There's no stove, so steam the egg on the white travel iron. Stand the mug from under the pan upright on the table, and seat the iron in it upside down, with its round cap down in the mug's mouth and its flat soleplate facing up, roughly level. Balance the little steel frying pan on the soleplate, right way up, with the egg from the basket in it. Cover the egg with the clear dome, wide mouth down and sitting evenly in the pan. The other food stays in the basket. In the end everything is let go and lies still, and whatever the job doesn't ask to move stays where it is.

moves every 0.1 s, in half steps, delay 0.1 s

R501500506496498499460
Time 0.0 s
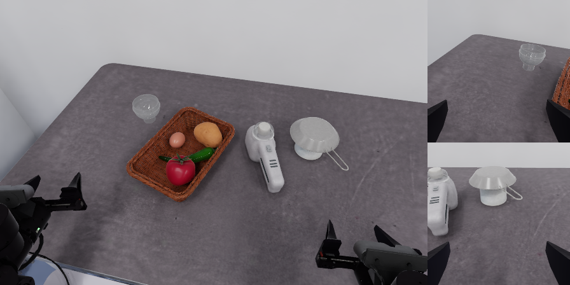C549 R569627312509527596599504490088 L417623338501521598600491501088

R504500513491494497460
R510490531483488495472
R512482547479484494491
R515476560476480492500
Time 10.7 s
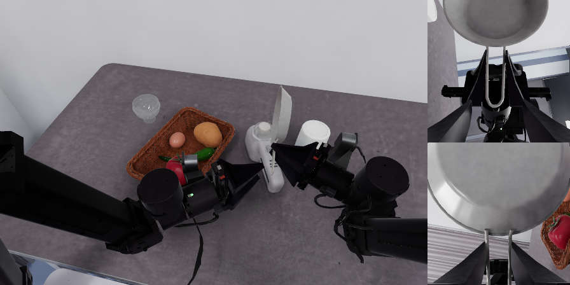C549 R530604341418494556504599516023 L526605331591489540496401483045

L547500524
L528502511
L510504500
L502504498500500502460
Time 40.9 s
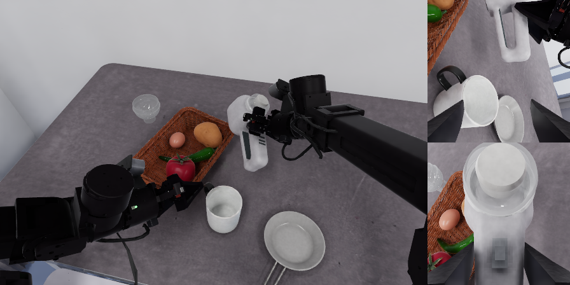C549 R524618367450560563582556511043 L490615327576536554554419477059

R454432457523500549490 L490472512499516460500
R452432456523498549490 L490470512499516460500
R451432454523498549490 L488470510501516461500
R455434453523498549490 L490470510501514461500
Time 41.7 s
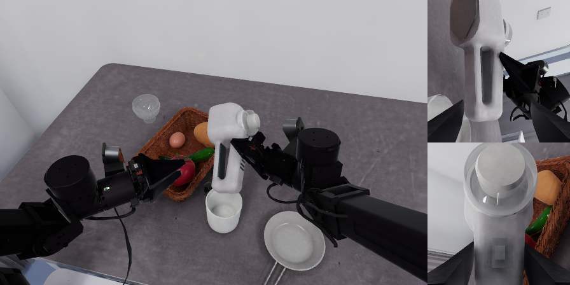C549 R511611348431522569544589515043 L486607333591500542512404474059

R482438481522502531490 L498482498501508482500
R484442478522504533490 L498486500499508482500
R483446475520502533490 L498490502499506484500
R484444478521500529490 L500492498500506488500
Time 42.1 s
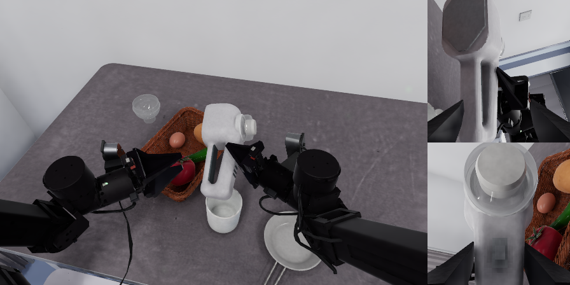C549 R508608343429507570527595518043 L486605335592489539500404473059

R489446484521502527490 L499494496501504492500
R494450487518504523490 L499498496499504494500
R494452487518502521490 L500498498
R494452489518502519490
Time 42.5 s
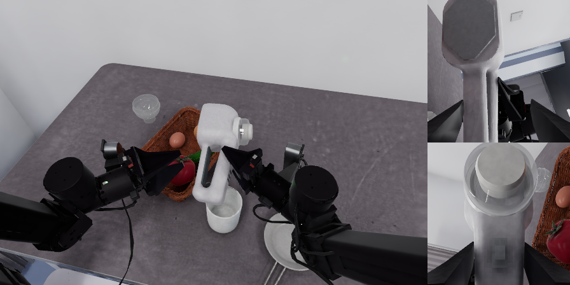C549 R506606340429498571517596520043 L486604335592486537497404473059

R494454487518502521490 L502500498499502496500
R496454487518502521490 L502500500499502494500
R498456490517502515490 L500498498499502494500
R501456494516502509490 L499496496
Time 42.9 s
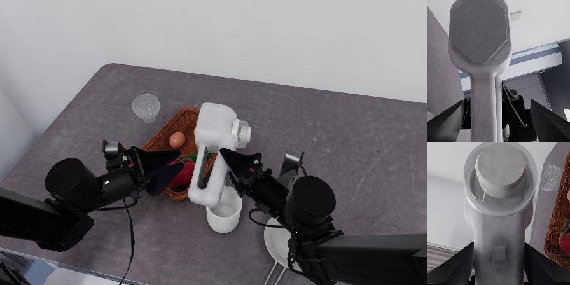C549 R505605339430491571509597521043 L486604335591484537494404473059

R502462498516502507490
R502464498513502506490
R501464496513502506490
R501464496513502506490
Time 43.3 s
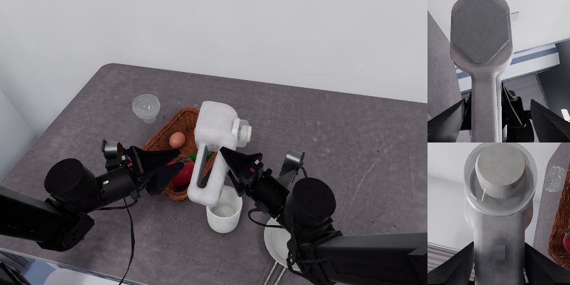C549 R505603339431488571508597524043 L486603335591483537493404473059

R502474498511502504490
R500484498507500503490
R500492500
R500494500
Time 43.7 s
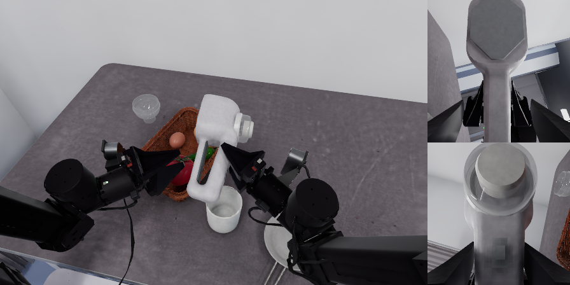C549 R505601338431485571507596527043 L486604335592483537493404473059

hold
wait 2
L516496507
L531492513500498502500
L549490526
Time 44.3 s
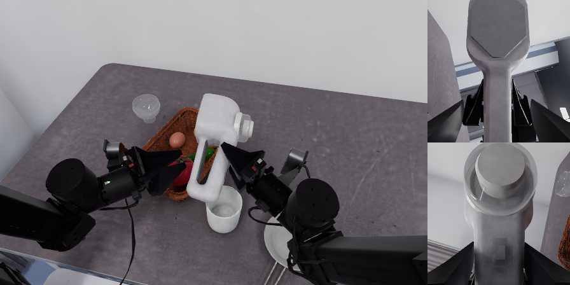C549 R505600338431485571506596527043 L489602335592483535493404473059

L561490534501494504500
L539496526499496504500
L524500518
L521502517
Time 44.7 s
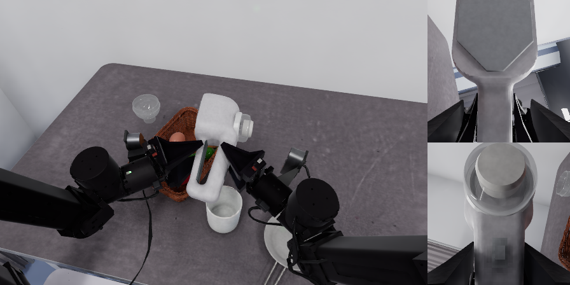C549 R505600338431485571506596527043 L497601338592485536494404474059

L515500514
L506502509
L501502506502496502460
L501502506502496502460
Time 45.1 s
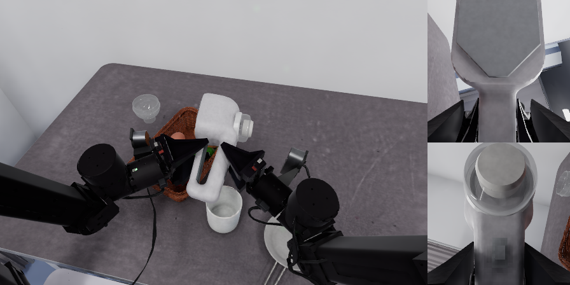C549 R505600338431485571506596527043 L499601339592485536495404474045

L499500506502498502460
L499500504502498500469
L501500504500498500469
L499500504500498500469
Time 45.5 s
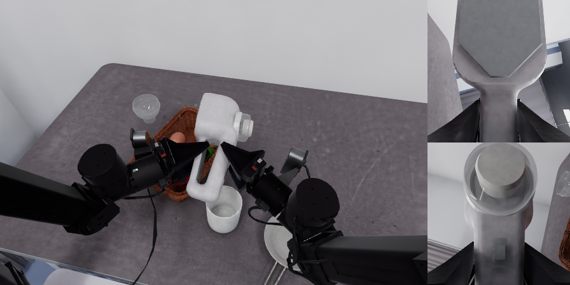C549 R505600338431484571506596528043 L499601339592485536495404473032

R500502500500500500528 L499500504
R500502500500500500528 L499500504
R500502500500500500523
R500510502496502499505 L500492500
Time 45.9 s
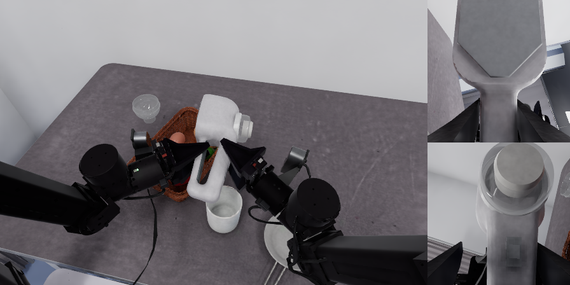C549 R505599338431482570506595530069 L499602340592487538496403475032

R500512502 L500490498
R502512502 L500490498
R502510502 L500490498
R511516492495500497500 L500490498
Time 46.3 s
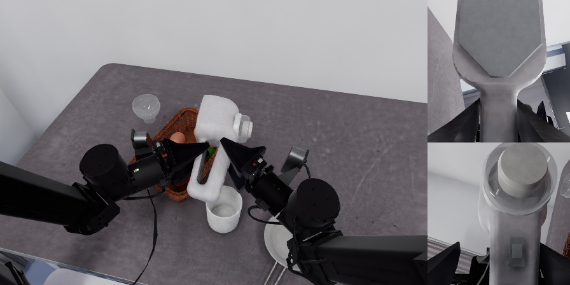C549 R505599338431482570506595529070 L499602340592487538496403475032

R519522482493500497500 L500492498
R532526462493500495500 L500492498
R542526448493498495500 L500492498
R529520460495496495500 L500494500
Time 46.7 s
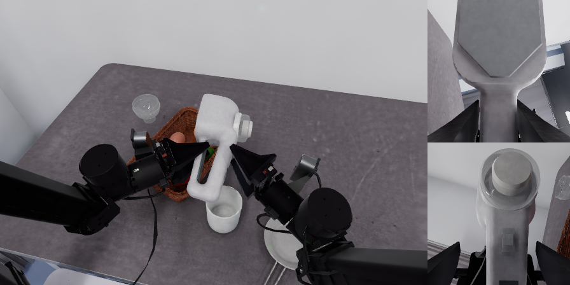C549 R512600333433483572507596529070 L499602340592486538496404474032

R524524461489498486500 L500492498507502503490
R528530452484502478500 L500490498509504506490
R526540451478506467500 L501496496513508518490
R520552454473510462500 L503504493517512527490
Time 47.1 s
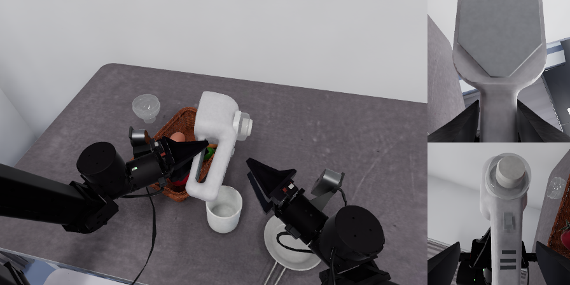C549 R518600324434492574517595526070 L498600340593487535499405469032

R517558456470512459476 L504512489518516533490
R515558459470514459476 L504516487518518535490
R513556459472514458487 L503516485521518537490
R513556459472514458500 L501514484521518537490
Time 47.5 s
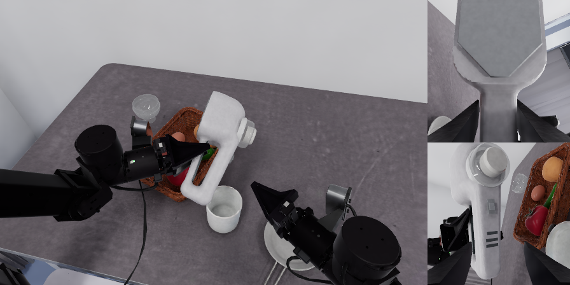C549 R520606316441517579540591510047 L498601338597503526514411456032

R513554459473516460500 L501514484521518537490
R515550459475516462500 L499516482521518537490
R516550463475518462500 L498516480519518537490
R516548465475520464500 L498514480518518535490
